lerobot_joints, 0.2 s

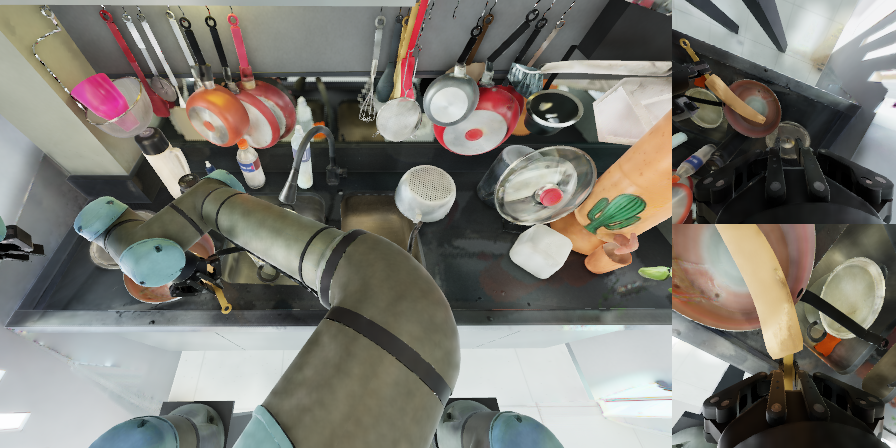R joints 144 -49 68 -95 -98 198, 323 296 93, -3 -28 -96, 61 -77 21, 16. L joints 122 -104 118 -120 -101 10, 333 612 267, 32 -2 -95, -34 93 -14, 26. Camera 79 0 758, 55 -2 -83, -1 -100 2
{"right_j1.pos": 143.6, "right_j2.pos": -49.3, "right_j3.pos": 68.4, "right_j4.pos": -94.9, "right_j5.pos": -97.8, "right_j6.pos": 198.1, "right_grip.pos": 18, "left_j1.pos": 122.1, "left_j2.pos": -103.6, "left_j3.pos": 118.1, "left_j4.pos": -120.3, "left_j5.pos": -101.4, "left_j6.pos": 10.0, "left_grip.pos": 29}

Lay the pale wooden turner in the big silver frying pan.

{"right_j1.pos": 143.7, "right_j2.pos": -49.1, "right_j3.pos": 68.8, "right_j4.pos": -95.4, "right_j5.pos": -97.7, "right_j6.pos": 198.2, "right_grip.pos": 0, "left_j1.pos": 122.1, "left_j2.pos": -103.6, "left_j3.pos": 118.1, "left_j4.pos": -120.3, "left_j5.pos": -101.4, "left_j6.pos": 10.0, "left_grip.pos": 30}
